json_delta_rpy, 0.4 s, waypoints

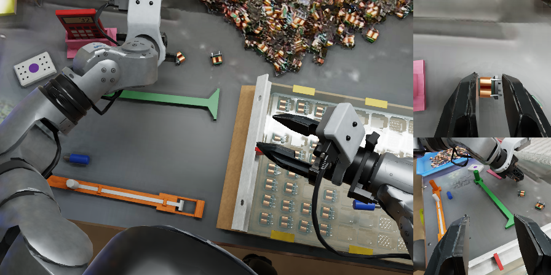R 261 4 171, -1 96 -28, 98 -4 -19, 41. L 358 258 35, 58 26 -77, 40 -92 -1, 21. Camera 100 17 724, 20 11 -97, 47 -88 0

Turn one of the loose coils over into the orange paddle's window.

{"right": {"position": {"x": 6.3, "y": -1.3, "z": 25.8}, "rotation": {"roll": 16.2, "pitch": 24.5, "yaw": 8.7}}, "left": {"position": {"x": -19.9, "y": -48.4, "z": 51.2}, "rotation": {"roll": 3.3, "pitch": -21.2, "yaw": -21.7}, "grip": 0.17}}
